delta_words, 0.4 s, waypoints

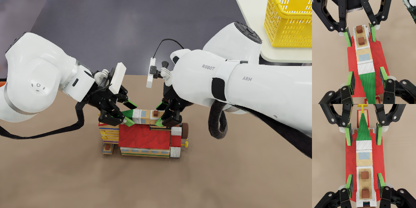R 13 608 441, -50 87 3, 6 0 100, 51. L -73 610 448, 70 71 -4, -8 2 -100, 53. Camera 778, 0 78 62, 100 0 0

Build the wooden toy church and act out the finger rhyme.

R right 2 tipaway 0 open 1 L left 47 up 30 away 2 tipleft 2 close 1
